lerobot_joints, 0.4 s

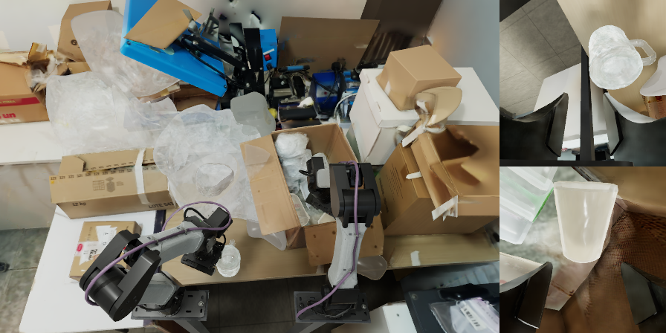R joints 3 122 62 -23 31 40, 337 -282 123, 12 -51 -85, -65 -69 32, 86. L joints -36 75 26 -41 -5 -105, 124 118 177, 5 8 -100, 94 -35 2, 44. Camera -154 20 1149, 55 -1 -83, 1 -100 2
{"right_j1.pos": 2.8, "right_j2.pos": 122.1, "right_j3.pos": 61.9, "right_j4.pos": -23.3, "right_j5.pos": 30.7, "right_j6.pos": 39.7, "right_grip.pos": 99, "left_j1.pos": -35.6, "left_j2.pos": 75.4, "left_j3.pos": 26.1, "left_j4.pos": -41.0, "left_j5.pos": -5.3, "left_j6.pos": -105.3, "left_grip.pos": 51}

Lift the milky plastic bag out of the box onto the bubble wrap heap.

{"right_j1.pos": 0.3, "right_j2.pos": 128.8, "right_j3.pos": 59.2, "right_j4.pos": -11.9, "right_j5.pos": 30.7, "right_j6.pos": 36.6, "right_grip.pos": 100, "left_j1.pos": -35.6, "left_j2.pos": 75.4, "left_j3.pos": 26.1, "left_j4.pos": -40.9, "left_j5.pos": -5.3, "left_j6.pos": -105.3, "left_grip.pos": 51}
